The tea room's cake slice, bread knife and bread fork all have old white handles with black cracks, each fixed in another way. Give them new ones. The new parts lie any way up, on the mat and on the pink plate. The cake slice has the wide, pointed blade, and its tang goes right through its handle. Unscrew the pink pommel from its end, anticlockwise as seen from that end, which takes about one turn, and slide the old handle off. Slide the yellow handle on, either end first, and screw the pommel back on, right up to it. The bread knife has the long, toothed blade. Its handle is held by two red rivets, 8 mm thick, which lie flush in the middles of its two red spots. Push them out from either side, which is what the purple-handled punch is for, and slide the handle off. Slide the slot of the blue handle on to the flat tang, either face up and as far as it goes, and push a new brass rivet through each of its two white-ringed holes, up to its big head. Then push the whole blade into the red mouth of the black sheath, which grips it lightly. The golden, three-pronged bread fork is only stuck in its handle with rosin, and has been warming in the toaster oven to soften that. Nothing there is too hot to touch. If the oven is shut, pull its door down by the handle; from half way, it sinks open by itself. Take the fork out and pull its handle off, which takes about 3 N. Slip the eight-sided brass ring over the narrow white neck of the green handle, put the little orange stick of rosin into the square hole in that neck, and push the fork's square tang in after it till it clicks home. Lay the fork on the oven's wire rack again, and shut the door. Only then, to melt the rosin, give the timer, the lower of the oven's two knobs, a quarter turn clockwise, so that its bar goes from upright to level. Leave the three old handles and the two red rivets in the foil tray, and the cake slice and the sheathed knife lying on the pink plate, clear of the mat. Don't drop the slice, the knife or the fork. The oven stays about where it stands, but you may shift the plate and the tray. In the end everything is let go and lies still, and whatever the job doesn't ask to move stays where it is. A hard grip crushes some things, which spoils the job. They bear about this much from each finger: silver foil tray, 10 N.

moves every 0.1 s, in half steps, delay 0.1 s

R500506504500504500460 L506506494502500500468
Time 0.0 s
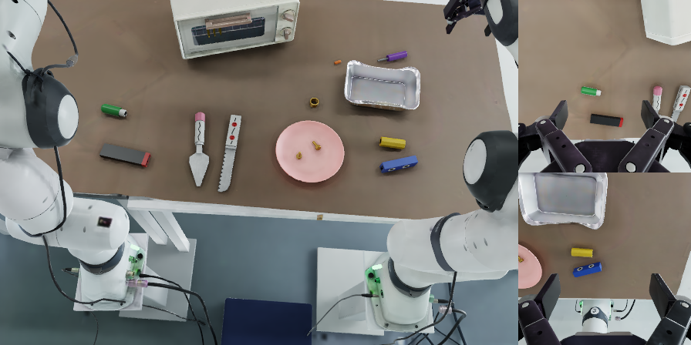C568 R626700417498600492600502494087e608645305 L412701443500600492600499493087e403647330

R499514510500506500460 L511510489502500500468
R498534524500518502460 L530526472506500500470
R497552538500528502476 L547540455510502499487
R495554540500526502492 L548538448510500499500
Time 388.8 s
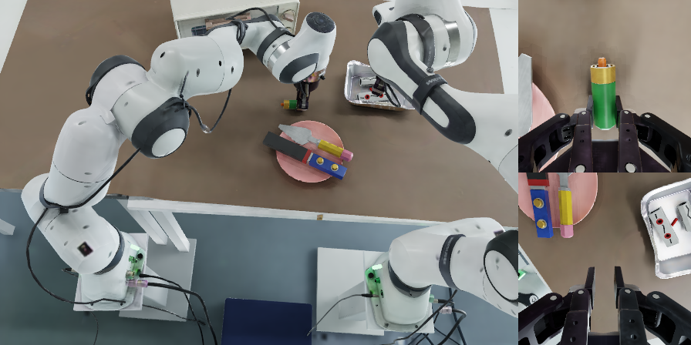C568 R576719391499600499544501590021e610646275 L536779415497600497507503600026e448672349

L504518524510498505490
L504514524510498505490
L504512524510498505490
L502510524508498505490
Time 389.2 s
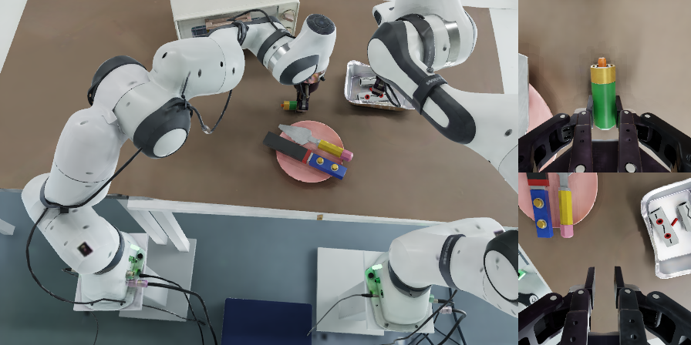C568 R576719391499600499544501590021e610646275 L536780415497600498506503600026e448673349

L502510524508500505518
L502510524508500505518
L503510518506500504518
L503508512504498502511
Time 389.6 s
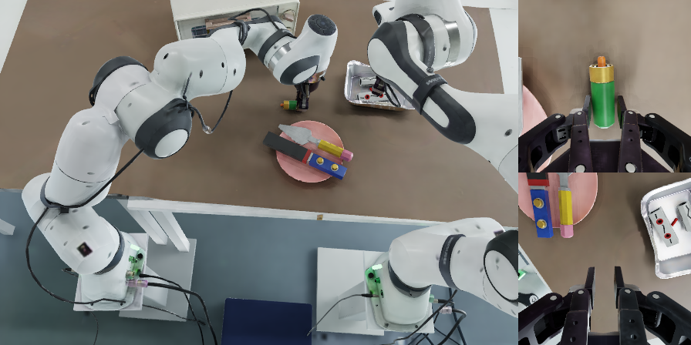C568 R576719391499600499544501590021e610646275 L536781417495600500506500600044e449674349

L502506506
L500502504
hold
hold
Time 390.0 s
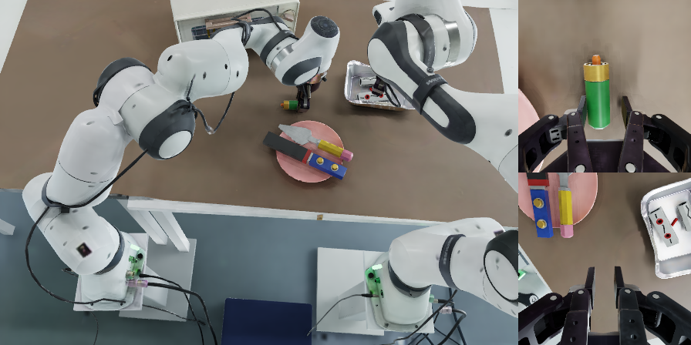C568 R576719391499600499544501590021e610646275 L537782418495600501506499600044e450675349

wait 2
L498500498
L498500496
L498500496
L496500496
L496500496
L496500496
L496500496
L496498496
L498498498
L498498498
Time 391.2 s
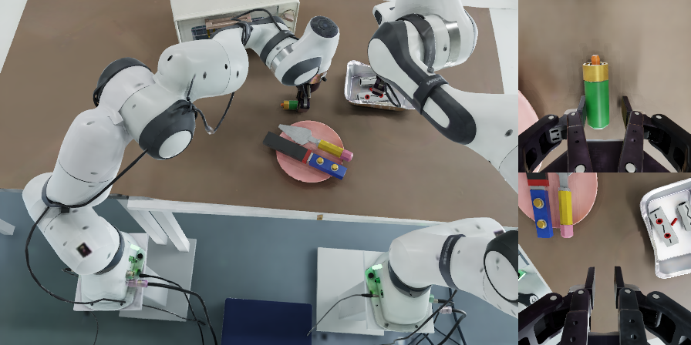C568 R576719391499600499545501590021e610646275 L537782418495600502506499600044e450675349

L498496498
L498496498
L498496498
hold
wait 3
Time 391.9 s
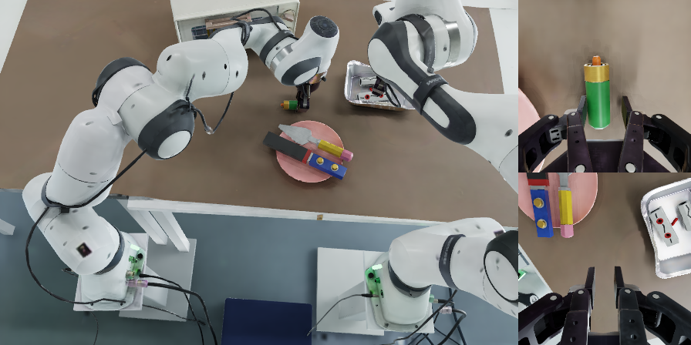C568 R576719390499600499545501589021e610646275 L537781418495600502506499600044e450674349

hold
L500496500
L500490500
L502472500
L502454500
L502440498
L502432496
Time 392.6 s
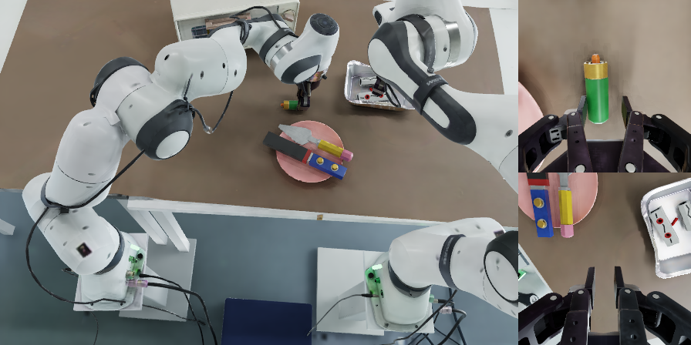C568 R576719390499600499545501589021e610646275 L537777418496600503506498600044e449672348

L502442496
L504458496
L506478494494546502500
L506492494490592505500
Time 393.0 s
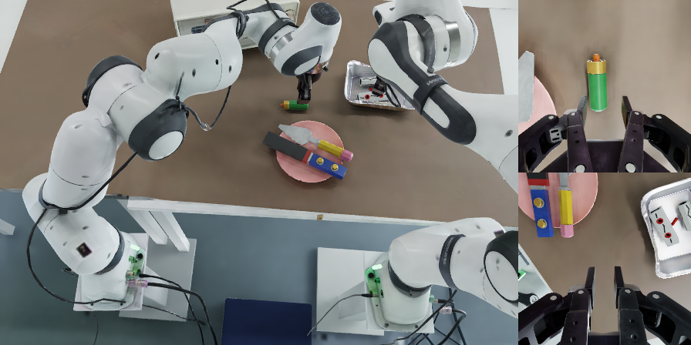C568 R576719390499600499545501589021e610646275 L536769418496600503509497600044e447670347

L508500495488630505500
L506500500488644505500
L504500506490650505500
L504500506490654505500
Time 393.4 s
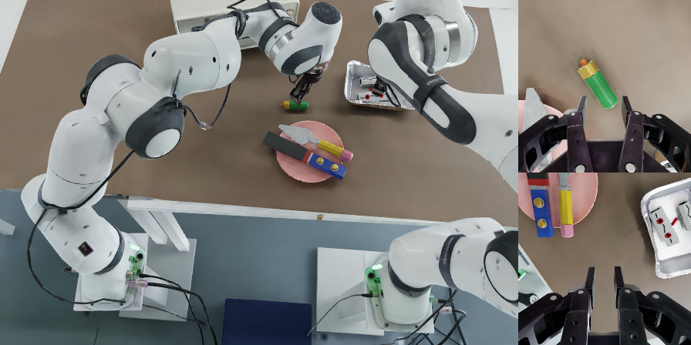C568 R576719390499600499545501589021e610646275 L537769417496600502570502572044e446670348

L504502506490654505500
L504504506490654505500
L504506506490654507500
L504508506490654507500
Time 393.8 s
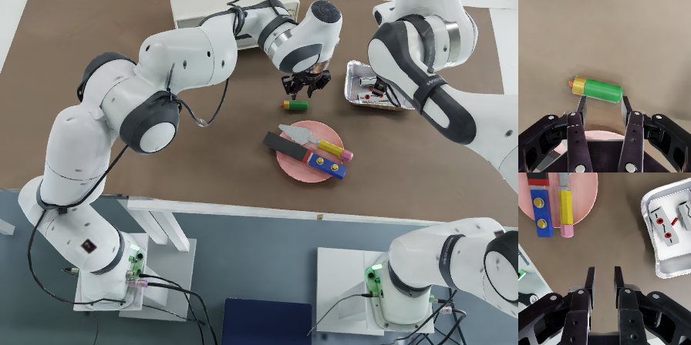C568 R576719390499600499545501590021e610646275 L537768416495600502600505501044e444670350

L503500510492612505468
L499490512496570504468
L486458523500546504470
L474428530502542504487
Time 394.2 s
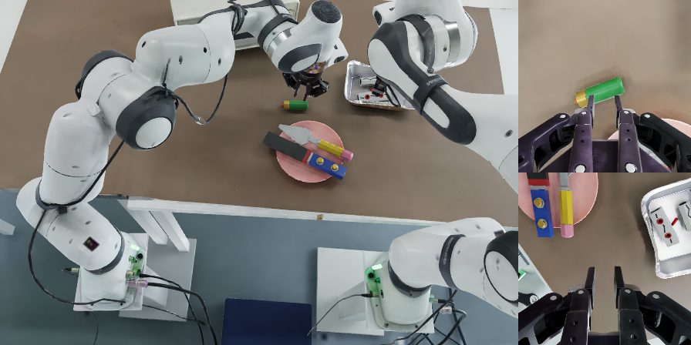C568 R576719390499600499545501590021e610646275 L536766417495600503588506453012e441668350

L457392539506546506500
L443370544508548505500
L427368551509550507500
L418378554509552507500
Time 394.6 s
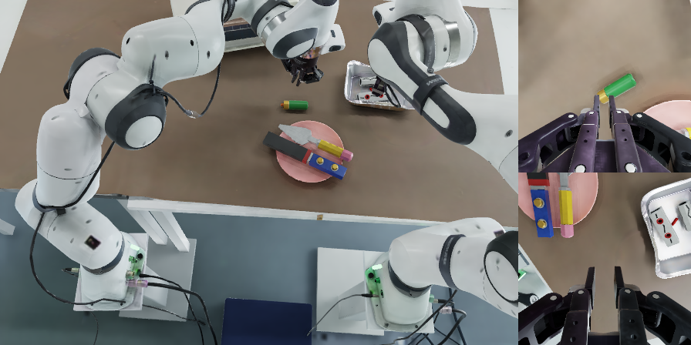C568 R576719390499600499545501590021e610646275 L530751423495600507578508438013e437664349

L414408554509548507500
L415434550507544508500
L419452546507540510500
L444472530505528508500
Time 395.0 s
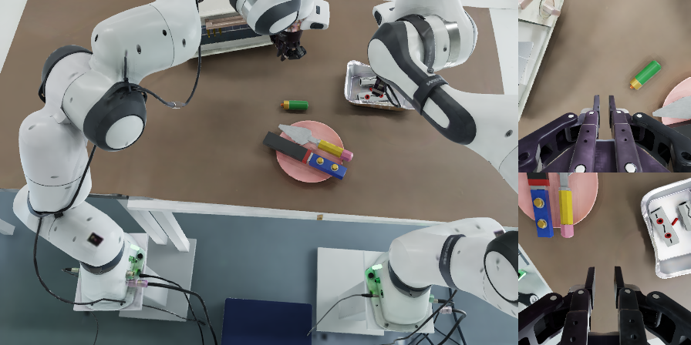C568 R576719390499600499545501590021e610646275 L518738432495599513563513423013e431659345

L446474532505528508500
L442470536505530508500
L433464545507534508500
L445470538506526506500
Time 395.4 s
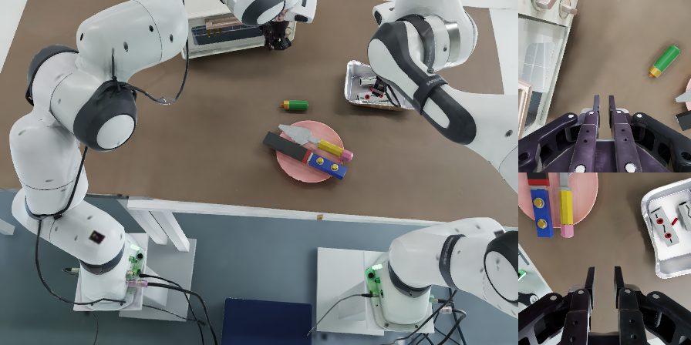C568 R576719390499600499545501590021e610646275 L508733437494599516551517416013e426656343

L441470540506528506500
L437470543506530506500
L427470551507534508500
L443476542506526506500
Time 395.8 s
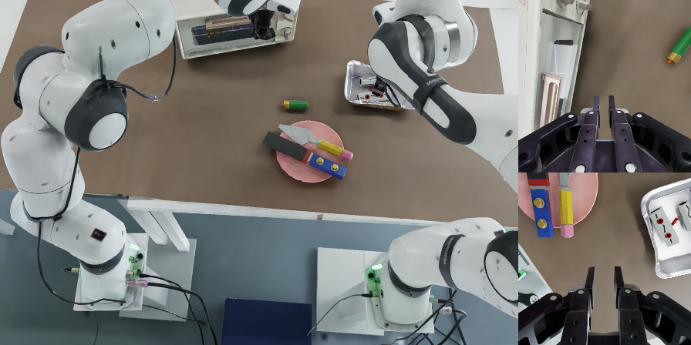C568 R576719390499600499545501590021e610646275 L501729443494598519541519411013e423654342

L439486544506526506500
L437494547507528508500
L439500544507530508500
L441510544507526508500
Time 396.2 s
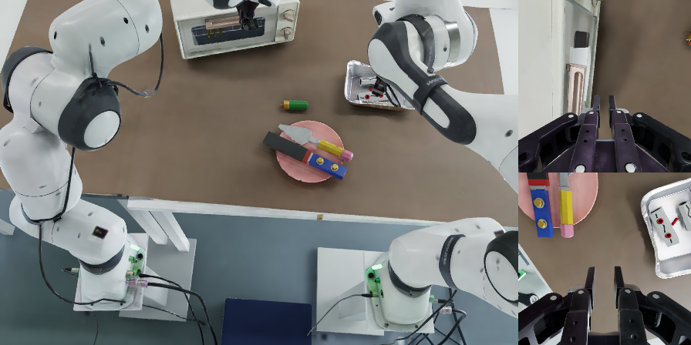C568 R576719390499600499545501590021e610646275 L492728449494597522530522407013e420653341

L451518540506522506500
L462520531504518506500
L476524524504514504500
L483522519504510504500
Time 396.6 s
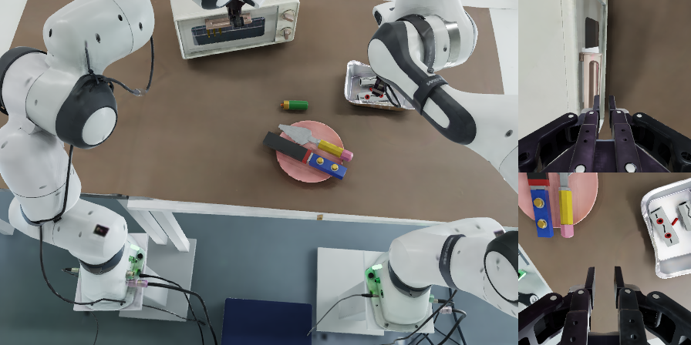C568 R576719390499600499545501590021e610646275 L486731453494597524523524406013e419653341

L489520517502508504500
L491516517502508504500
L495514518502506502500
L495516520502506502500
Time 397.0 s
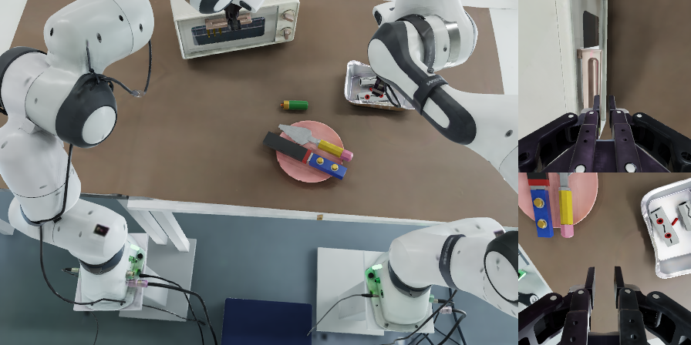C568 R576719390499600499545501590021e610646275 L485734454494597524522525406013e419653341

L497518520502506502500
L497518520502506502500
L499514520502506502500
L499510520
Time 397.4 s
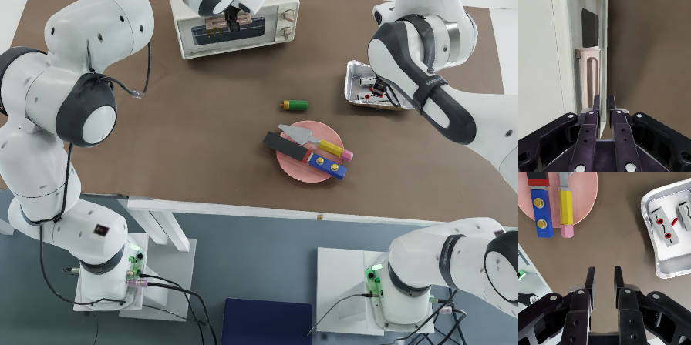C568 R576719390499600499545501590021e610646275 L484736454494597525521525406013e418653342

L499506520
L501504520
L501504520
L501504518
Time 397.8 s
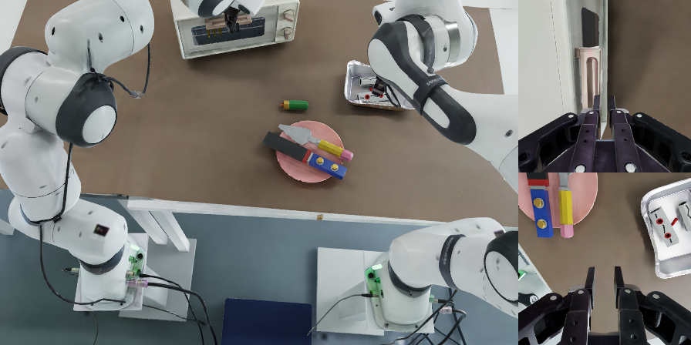C568 R576719390499600499545501590021e610646275 L484737454494597525520526406013e418653342

L503502516
L505500512
L505498508
L502498504
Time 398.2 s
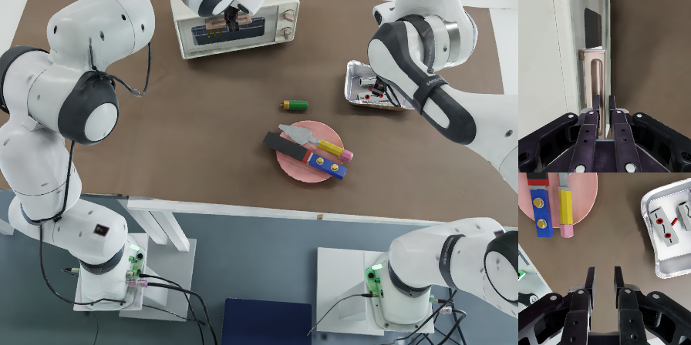C568 R576719390499600499545501590021e610646275 L484737456494596526519526405013e419654343

hold
hold
hold
hold
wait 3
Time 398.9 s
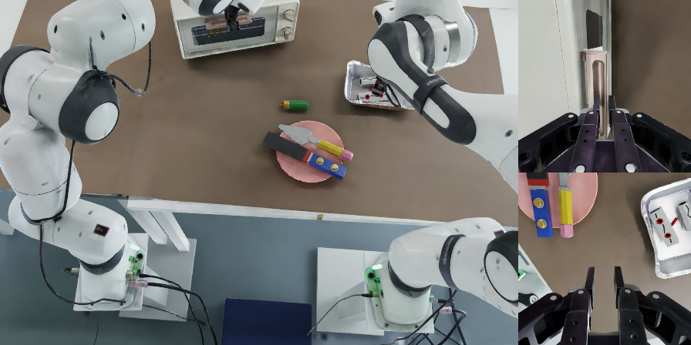C568 R576719390499600499545501590021e610646275 L485737457494596526519527405013e419654343

L498504494
L498506494
L498506494
L498508494
L498508494
L498506494
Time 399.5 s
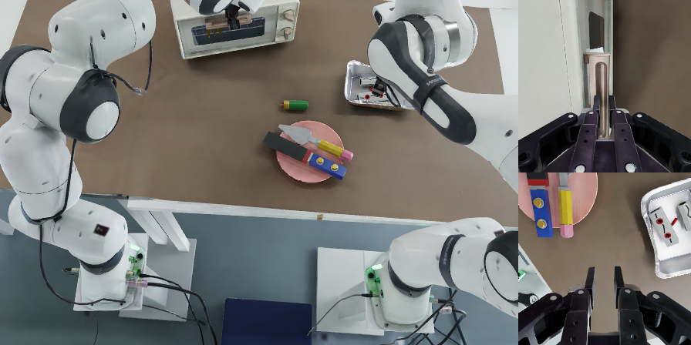C568 R576719390499600499545501590021e610646275 L485737457494596526519526405013e419654344

L497506492
L497506492
L499508488502500502500
L499508484506500502500
L500510478508500501500
L502512474510498501500
L502514468512496501500
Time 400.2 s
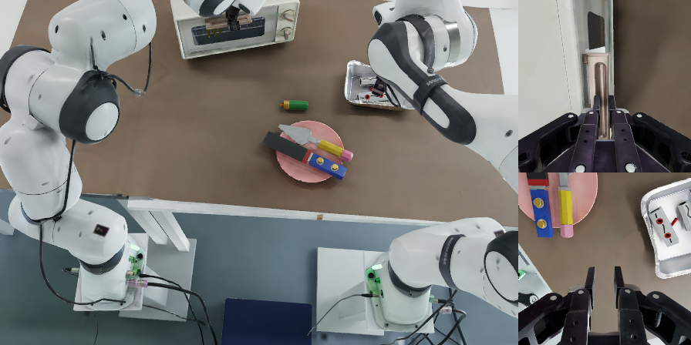C568 R576719390499600499545501590021e610646275 L485737457493596529516530406013e419654343

L503514464512494501500
L503514462512494501500
L501510464514494499500
L503510462514496499500
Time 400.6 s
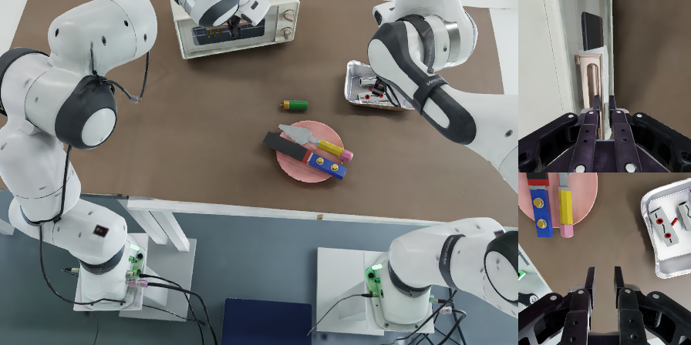C568 R576719390499600499545501590021e610646275 L485739455491593535516536408013e419652340

L503512460514496499500
L503514458514496499500
L503514458514496499500
L503516458514494499500
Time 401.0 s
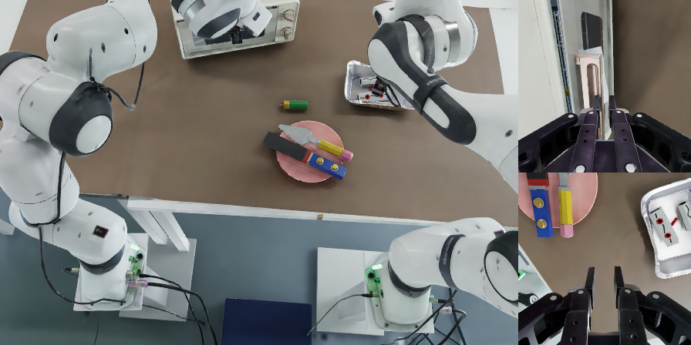C568 R576719390499600499545501590021e610646275 L486740452490591541515542411013e418651336

L503518458514494499500
L503518458514494499500
L503520460516496499500
L503522460516496499500
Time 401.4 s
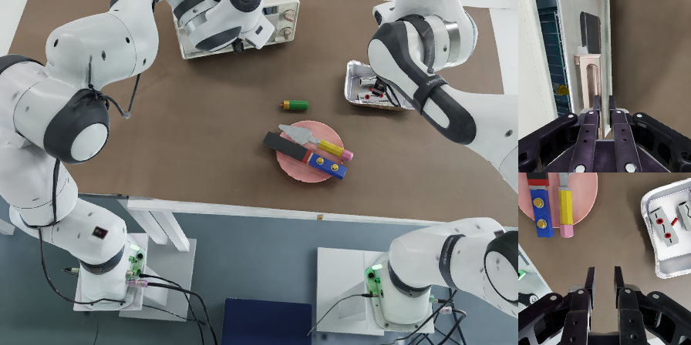C568 R576719390499600499545501590021e610646275 L487741448488587548514549414013e418649333

L503522460516496497500
R494502502500498502525 L503524460516496497500
R486504503498496504525 L503526462516496497500
R462510507497486512524 L503528462518496497500
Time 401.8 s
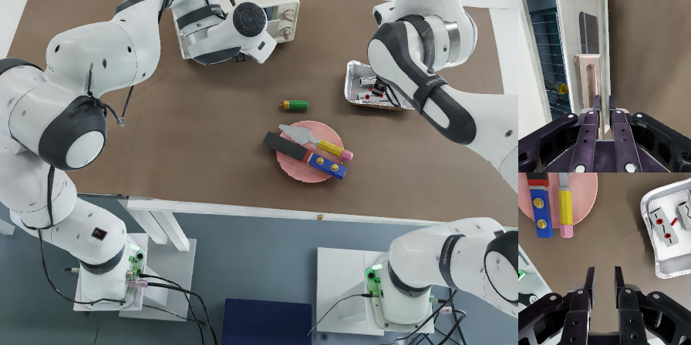C568 R576719391499600500544501590035e610646275 L488743445487582555513557419013e417648330

R439514510495478518510 L501528464518496497500
R415522516494468529500 L501530464518496497500
R401526521492462533500 L501532464518498497500
R419524522492470527500 L500526472514496497500
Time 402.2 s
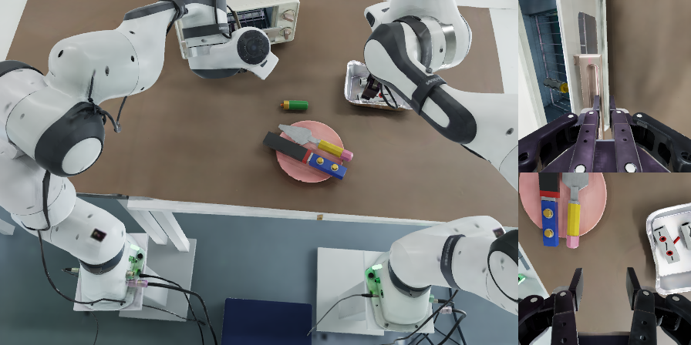C568 R567720391491600499533504594045e611646277 L488746441485576564512565425013e417648328

R418524524492468527500 L500528472514496497500
R410522527494466530500 L500528474516496497500
R423514524496472526500 L499524480514496497500
R422512528496472526500 L497528480514496499500
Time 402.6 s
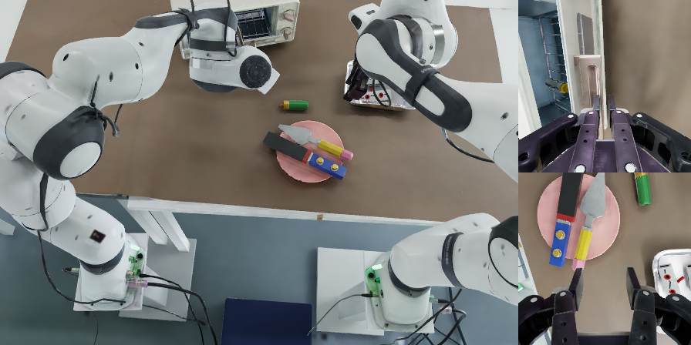C568 R557725392480598496519508598045e611645282 L489750437485571569511571430013e418648327

R422510528496472526500 L497526482516496499500
R422508528498472528500 L497524484516494499500
R440506526497478520500 L495518488512492499500
R446506526497482518500 L495516492512492499500
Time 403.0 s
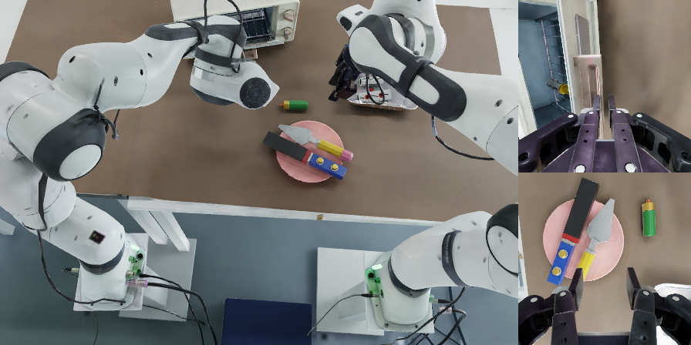C568 R548727394471595493507510599045e610644286 L490753434485566574510575435013e419648327

R450504524497484518500 L496512496512494499500
R450502524499484518500 L496510496512494499500
R456502523499486516500 L494510496510494497500
R458500523499486516500 L494508498510492497500
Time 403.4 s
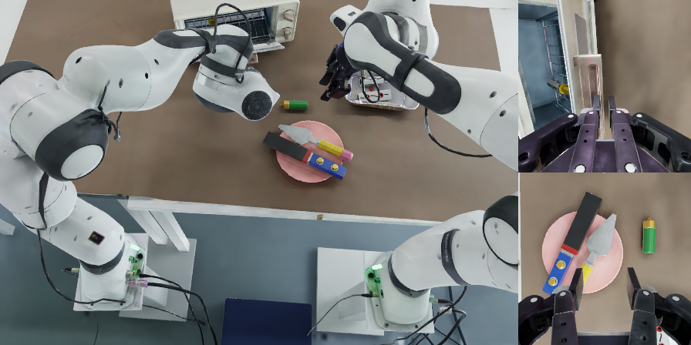C568 R543728394466594491500509600045e610644289 L490755433485563577509578438013e420648328

R459500521497488514500 L494506500510492497500
R462500523497488514500 L494506500510492497500
R462500523499488514500 L494506500510494497500
R466500523499490512500 L494504500508494497500
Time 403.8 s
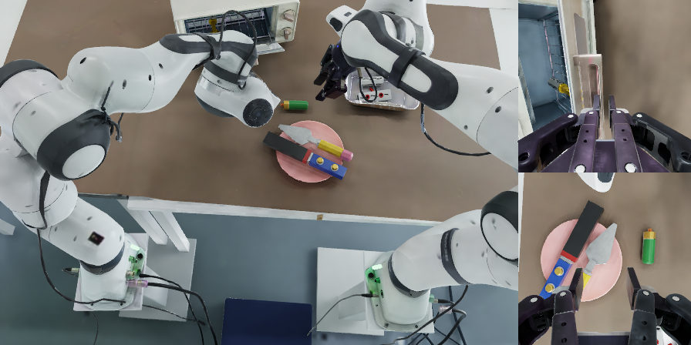C568 R540728395463593490496509599045e609644291 L490757432484560578509580441013e420649328

R471498520499492510500 L494502502506494498500
R475498520499494510500 L494498504506494498500
R477496520499494508500 L494496504506494498500
R479496520497496508500 L494496504506494496500
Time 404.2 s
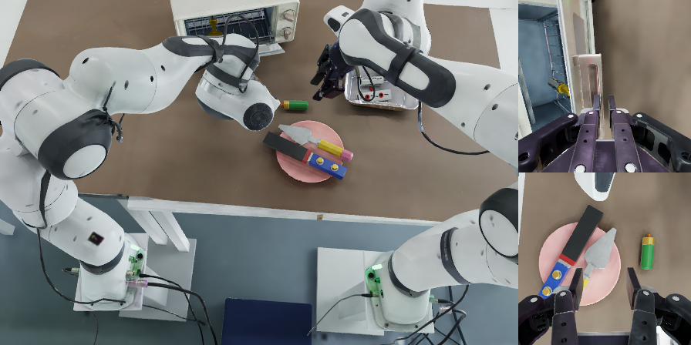C568 R539729395462592490494508599045e609644292 L490757432484559579508580441013e421649329

R481496517497496508500 L494496504504494496500
R485498517496496506500 L494498504504494498500
R491500511 L494498504
R496500504 L494498504
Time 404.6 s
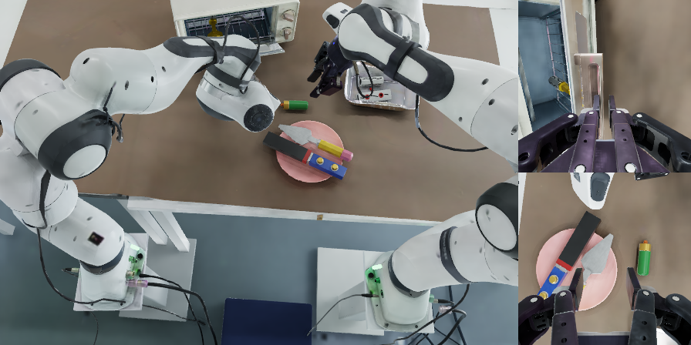C568 R537729398460591489492509599045e608644294 L490757432483558580511581443013e421649329

L496500504
R502496494
R503494492
R504496494
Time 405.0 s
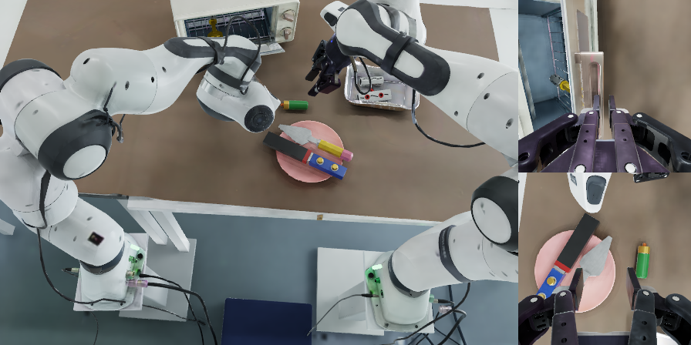C568 R536729398460591488492510599045e607644296 L490757432483558580511582443013e421649329

R506496494
R506498496
R506498496
R504498496
R504498496
R504498496
R474504500505490510500 L500510498506500502500
R444510504506480522500 L500520494512500503500
